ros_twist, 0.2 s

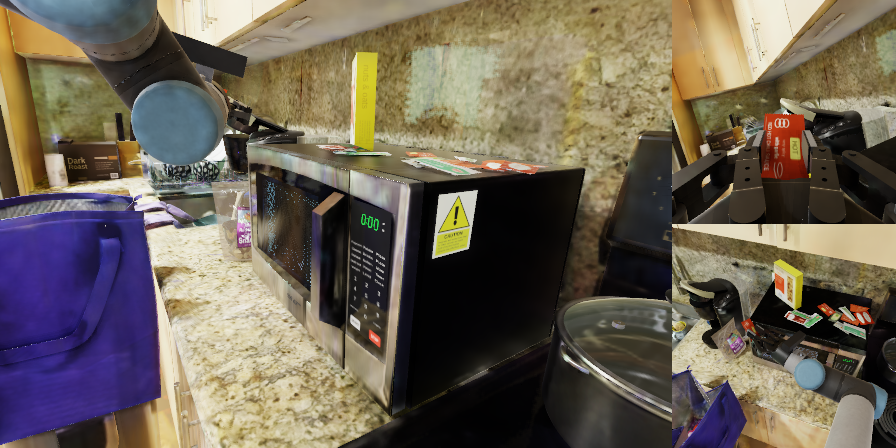R 638 135 369, 56 82 12, 82 -52 -25, 31. Camera 323 -449 349, 70 66 -28, 69 -72 3

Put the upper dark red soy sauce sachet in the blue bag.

twist: {linear: {x: -0.146, y: 0.213, z: 0.012}, angular: {x: 0.32, y: 0.84, z: -0.31}}
gripper: {position: 0.000}
